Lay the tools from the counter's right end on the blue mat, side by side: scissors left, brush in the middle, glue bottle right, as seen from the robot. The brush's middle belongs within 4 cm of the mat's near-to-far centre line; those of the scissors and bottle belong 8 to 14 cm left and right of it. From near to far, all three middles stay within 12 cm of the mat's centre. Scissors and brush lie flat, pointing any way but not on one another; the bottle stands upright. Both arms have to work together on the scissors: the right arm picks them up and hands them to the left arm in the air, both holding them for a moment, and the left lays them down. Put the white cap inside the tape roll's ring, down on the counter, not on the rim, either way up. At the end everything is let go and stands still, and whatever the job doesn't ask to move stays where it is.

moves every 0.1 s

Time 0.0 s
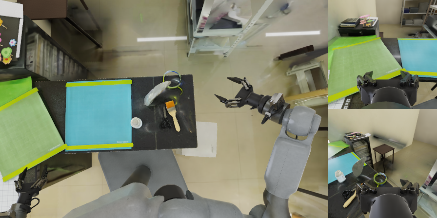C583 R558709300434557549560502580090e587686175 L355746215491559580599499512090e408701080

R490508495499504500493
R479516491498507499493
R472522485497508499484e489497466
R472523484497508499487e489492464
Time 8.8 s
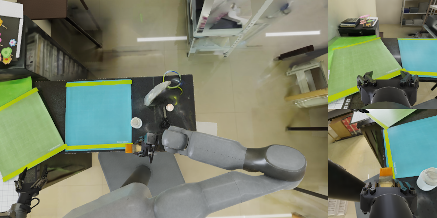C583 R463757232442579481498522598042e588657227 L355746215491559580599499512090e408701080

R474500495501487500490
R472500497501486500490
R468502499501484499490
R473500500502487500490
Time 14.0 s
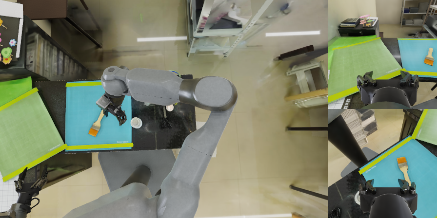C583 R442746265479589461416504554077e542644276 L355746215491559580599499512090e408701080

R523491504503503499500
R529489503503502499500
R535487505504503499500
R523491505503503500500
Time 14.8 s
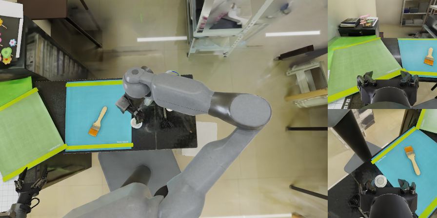C583 R462739268479593469420502560077e561642264 L355746215491559580599499512089e408701080

R513494503
R509502502502502500500
R508507501503502499500
R508508499502502499500e506497494
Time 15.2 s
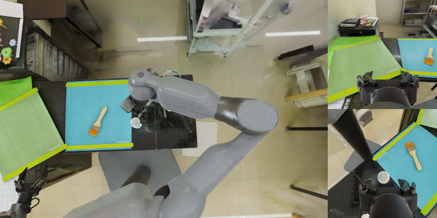C583 R467740268480594473422501562077e566643260 L355746215491559580599499512089e408701080

R505506499502502500500e504496495
R505505500
R504505500502501500500
R504505501502502499500
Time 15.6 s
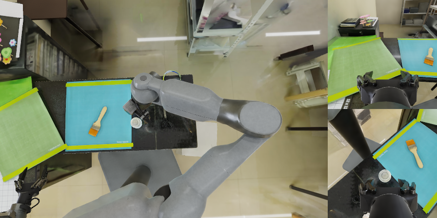C583 R469742268479595475423500564077e567643258 L355746215491559580599499512089e408701080

R504505500
R503504500
R502502500
hold
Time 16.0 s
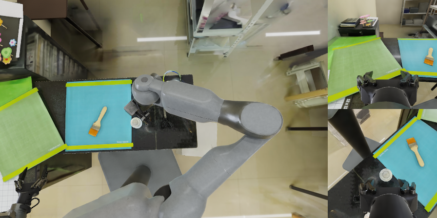C583 R470743268480595476424500565077e568643258 L355746215491559580599499512089e408701080

hold
hold
R496513498
R493526495
R494533491500500499500
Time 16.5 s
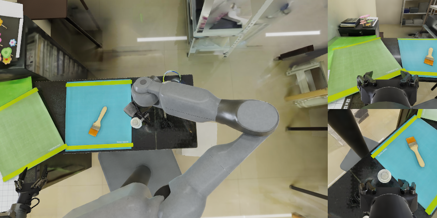C583 R468747268479595477424499565077e566644259 L355746215491559580599499512089e408701080

R496534491
R497527491
R498521493
R498515497
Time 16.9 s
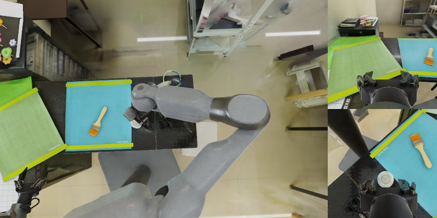C583 R466758265479595477424499565077e562646263 L355746215491559580599499512089e408701080

R499511498
R500508498
R500506499
R500504500500500500460
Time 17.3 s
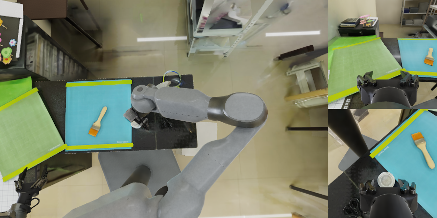C583 R466761264479595476424500565073e561646264 L355746215491559580599499512089e408701080

R500502501500500500460
R500501501500500500466
R500500501500500500485
R500500501500500500485
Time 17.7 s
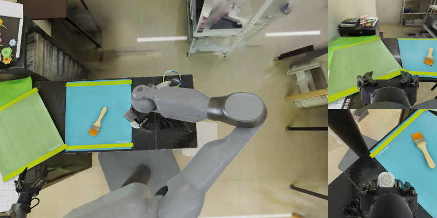C583 R466761264479595476424500565051e561646264 L355746215491559580599499512089e408701080

R500500501500500500485
R500491501
R500482501
R498471501
R497465501
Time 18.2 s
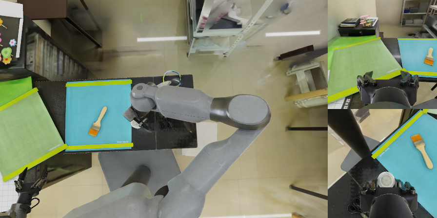C583 R467755264481595476424501565051e563645263 L355746215491559580599499512089e408701080

R497477502
R497490502
R498498500
R498498500
R499498500
R499498500
R499498500
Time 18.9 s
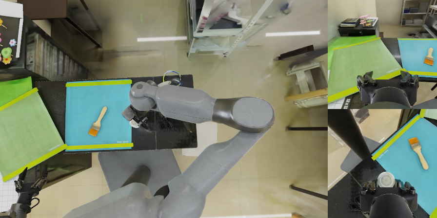C583 R466751264480595476424500565051e564644261 L355746215491559580599499512089e408701080

hold
hold
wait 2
R490491503
R480483506
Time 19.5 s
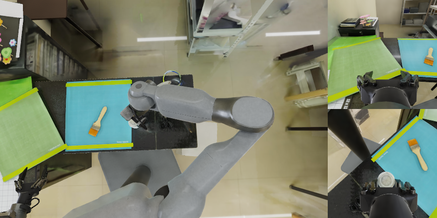C583 R464748264479595476425500566051e562643263 L355746215491559580599499512089e408701080

R470491512502498500490
R466505513
R466513511
R479510505
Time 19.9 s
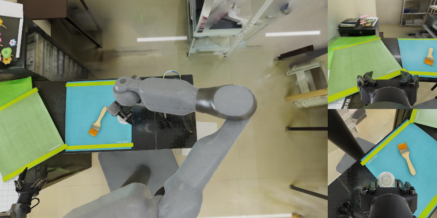C583 R452749269479595477424499565051e550641271 L355746215491559580599499512089e408701080

R478510506
R472512509
R475511508
R488516502500500499490
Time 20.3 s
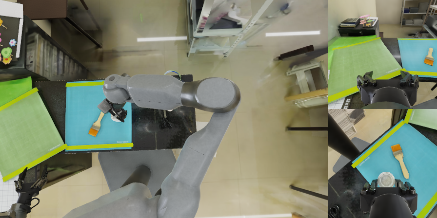C583 R443753272479595477424499565051e541642276 L355746215491559580599499512089e408701080

R497522500
R500522500
R502518499
R501512500
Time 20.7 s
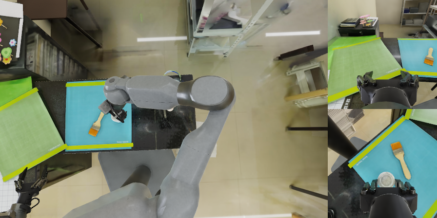C583 R442759271480595477424499565051e539644277 L355746215491559580599499512089e408701080

R501509500
R501506501500500500528
R501503500500500500528
R502500501500500500522
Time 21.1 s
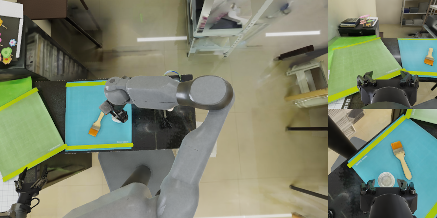C583 R442760271479595477424499565074e539645277 L355746215491559580599499512089e408701080

R502499501500500500507
R504486504
R506474506
R507458511
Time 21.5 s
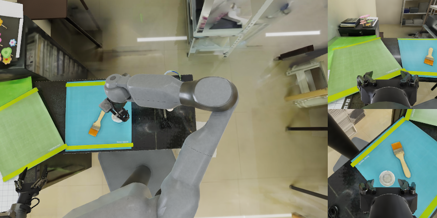C583 R445753273480595476424501565077e541642276 L355746215491559580599499512089e408701080

R508448513
R503465510
R500487506
hold
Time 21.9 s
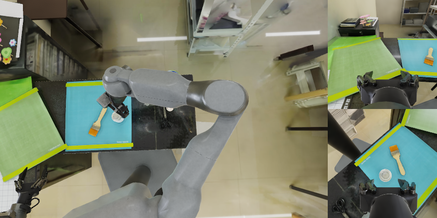C583 R446742275479595477424499565077e546638273 L355746215491559580599499512089e407701080

R501502500
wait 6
R510501500502494501490 L503487501498507500500
R519501499504488503490 L506474501496515500500
R526501499505487503481 L515475506496518502500e443475494
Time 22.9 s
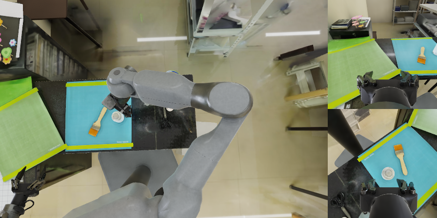C583 R450743275480595478417495555067e549638271 L357740216502562579600499498089e398699080

R527501500505487503486 L526485509496518502500e446471497
R517500500503492502491 L523494505497512501500
R516501500503494501486 L523496507497510501500
R520502500504491501488 L530497510497513500500e459480506
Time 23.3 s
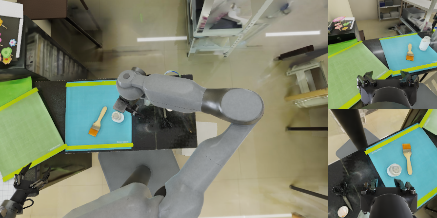C583 R458744275480596481410490543050e556639266 L367737219515565574598500480089e382691080

R519502499503492501491 L529495511498513500500e458476507
R518501500503493501492 L528498509498512501500
R520502501504492501493 L531497513499512501500
R521502501504492501495 L534495516499513501500e453482522
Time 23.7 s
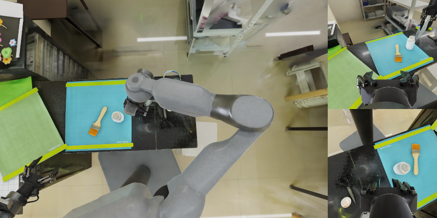C583 R465745275481597483406487532040e562641262 L377736223526567570594500466089e368686084

R521503500504492501500 L533494517499512500500e449477527
R521503501504493500500 L534496516499511500500
R522503500504493500500 L534495517500511501500
R514501501503495500500 L523496511500507501500e467480526
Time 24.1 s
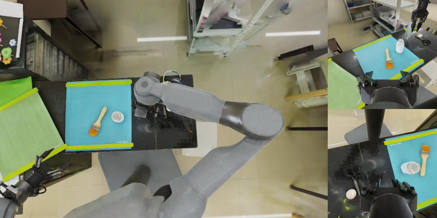C583 R474746276482597486403485519039e570644256 L391733231536568564587500451089e347677098

R515501500503496500500 L522496512500506500500e467474529
R520502501504494499500 L527496514500507500500
R523503500504493499500 L532495518501508500500
R515502501503496500500 L521497511501506500500
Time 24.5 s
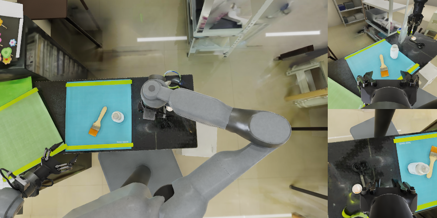C583 R481747276485598490402486510039e575647251 L401732237542567561582500443089e333666114

R516502500503496499500 L520497511500505500500
R522502500504494498500 L525495517501504499500
R526502500505494498500 L529495519501505500500
R516501500503497500500 L518499511500503500500
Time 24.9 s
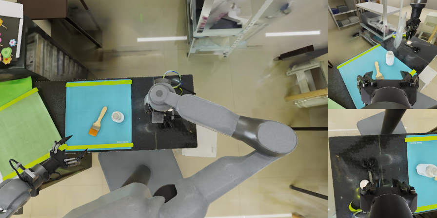C583 R489748276488599494401488501039e580652244 L412729243546566560579500438089e324650135

R517501499503497499500 L518498512501502500500e493480541
R525501501505494497500 L523496518502501499500
R527501499505494496500 L528495519
R518501499504497498500 L519498512
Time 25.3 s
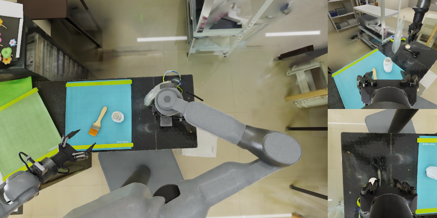C583 R498749276492600499401492493039e584657237 L420727250548564560578501437089e322642153

R510506500503498498500 L516497511501501500500
R507510500503498497500 L514497511
R505511499502498497500 L513497511501500499500
R504509498501498498500 L511498509
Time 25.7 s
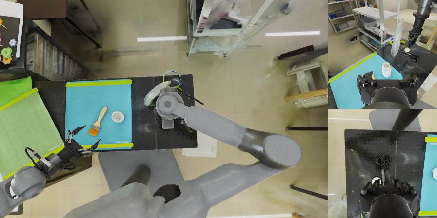C583 R501752276495600503401495491039e585658235 L426726253548563561578501437089e323640163

R504508499501498498500 L509499507
R503506499501498498500 L507498506
R502505499 L505499505501500500500
R502504500501499499500 L504499505
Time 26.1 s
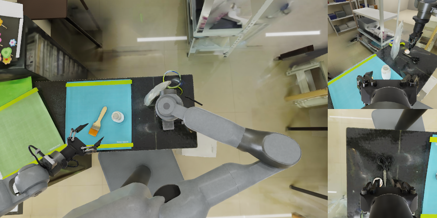C583 R502754276497600504401498488039e585658236 L429726256549563561578501437089e324639168

R502504500501499498500 L505499504
R502504500 L505499505501499499500
R502504500501499499500 L504499505
R501502500 L502500502
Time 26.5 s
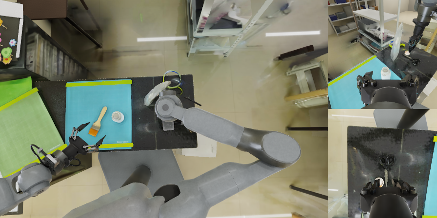C583 R503756277499600505401500487039e585657236 L431725257549562562578501438089e325639172

hold
hold
hold
R499515499
R497529499
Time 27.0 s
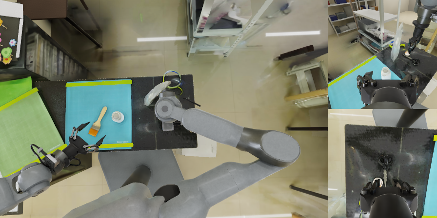C583 R502759277498600506401499487039e584657237 L431725257549562562578501438089e325639172

R501533497
R502528498
R502520499
R502515499
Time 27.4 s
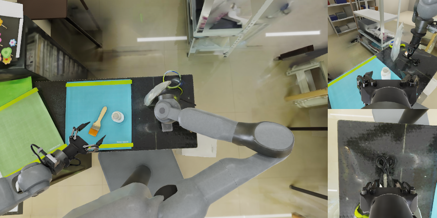C583 R502769276499600505401499487039e581655242 L431725257549562562578501438089e325639172

R502510500
R502507501
R501503501500500499462
R501501501501500499462
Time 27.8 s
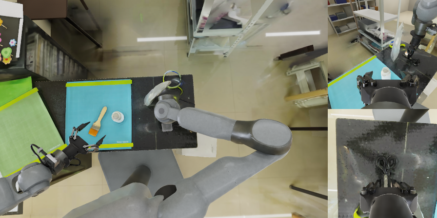C583 R502771276499600506401500487019e580654244 L431725257549562562578501438089e325639172

R500501500500500500473
R500501500500500500491
R501500500500500500491
R501500500500500500491
R500489500
R500478500
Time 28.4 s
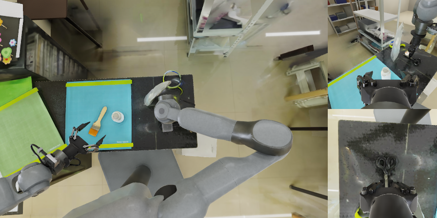C583 R503770275500600505401501487011e581654243 L431725257549562562578501438089e325639172

R497465503
R497459504
R496472505
R496488505
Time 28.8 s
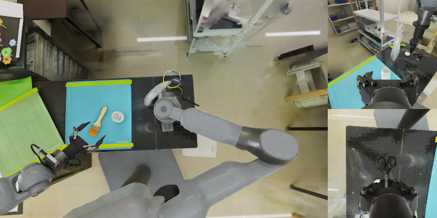C583 R503759276500600505401501487011e584656238 L431725257549562562578501438089e325639172

R498497502
R499498502
R499498502
hold
hold
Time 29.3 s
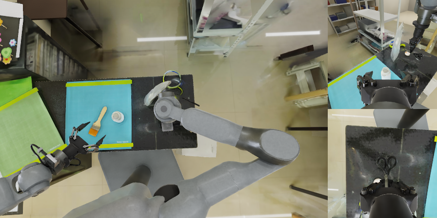C583 R502758276500600506401500487011e584656238 L431725257549562562578501438089e325639172

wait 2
R491497488498502499490
R482493476495504499490
R485494481497501499490
R485494484497503499490
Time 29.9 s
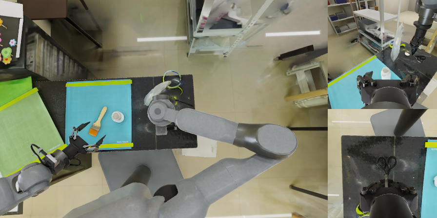C583 R498756270500600501400500491011e581653242 L431725257549562562578501438089e325639172

R480492478496507499490
R475490474495508499490
R484494483497504499490
R481493490498506499490
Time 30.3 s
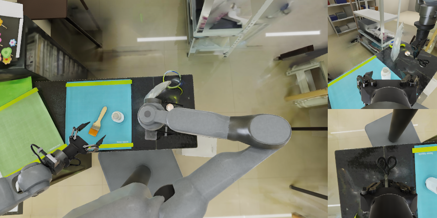C583 R490753261501600495400501504011e574647251 L431725257549562562578501438089e325639172

R472490490496511500490e472474527
R469489492497510500490e469472528
R471488501498511499490
R468488504497513500490
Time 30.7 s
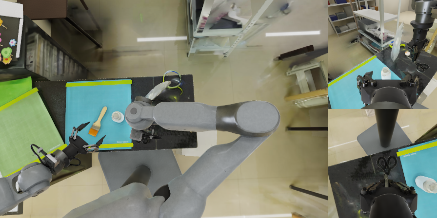C583 R478748258499599489403501522011e564639260 L431725257549562562578501438089e325639172

R472490507498511501490
R472491509499511501490
R469489510498514501490e474487515
R472491511499511500490e476487513
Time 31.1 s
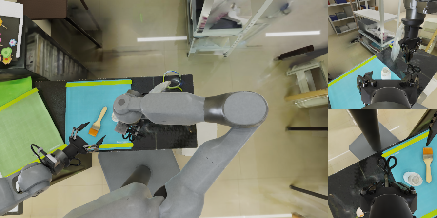C583 R466744261495599486408501540011e555635266 L431725257549562562578501438089e325639172

R474491514500510500490
R470490515499512501490
R470490516499513502490
R475492515500510501490
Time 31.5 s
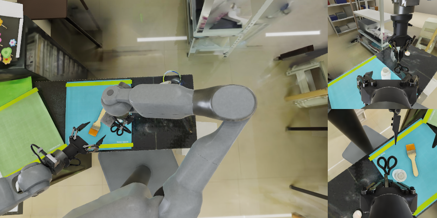C583 R456740266492599486415501553011e548633270 L431725257549562562578501438089e325639172

R481494513500506500490
R484495511500504500490
R487496509500504501490
R489498507500504501490e489491502
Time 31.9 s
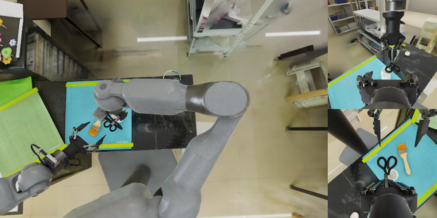C583 R450738270490598486420500560011e544632272 L431725257549562562578501438089e325639172

R491499506500503500490e489489501
R495499507
R495499506501502500490
R495499504
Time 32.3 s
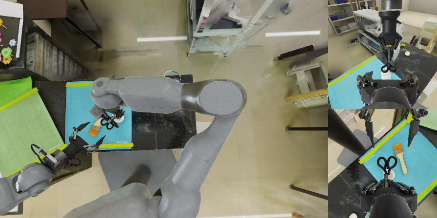C583 R447737272489598486422500563011e540629272 L431725257549562562578501438089e325639172

R495499504500502500490
R494498504e492491500
R497499503e492489499
R500500503
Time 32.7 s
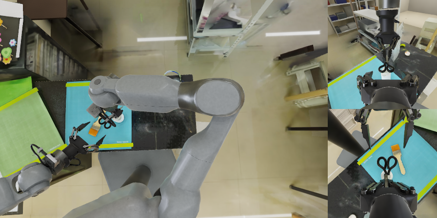C583 R445736272488598486423500564011e539627272 L431725257549562562578501438089e325639172

R501501502
hold
hold
L504507506
L508512512
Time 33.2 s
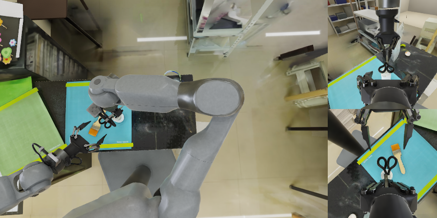C583 R445736273489598487423500564011e538627272 L431726258549561562578501438089e325639174

L508513512499499501500
L504507507
L504505505
L504506506
